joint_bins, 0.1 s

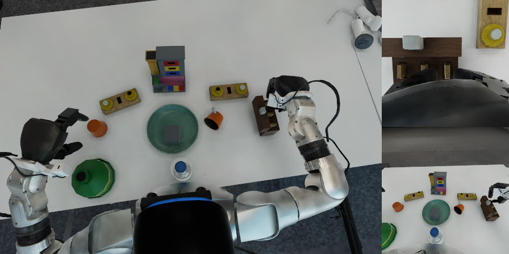R joints -15 -77 21 -3 -11 21 24, 308 -298 98, -3 26 -96, 100 3 -3, 20, tips -22 68 121, -23 103 122, -53 48 55. L joints 31 61 43 -27 0 -14 -23, 228 242 211, 27 -47 -84, 77 -42 48, 59, tips 29 47 122, 32 121 119, 58 47 55. Camera 61 -17 725, 29 -3 -96, -10 -100 0

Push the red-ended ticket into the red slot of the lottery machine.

127 127 128 128 128 128 129 44 128 128 128 128 128 128 128 128 128 111 128 113 125 138 125 144 150 128 128 128 128 128 128 128 128 128
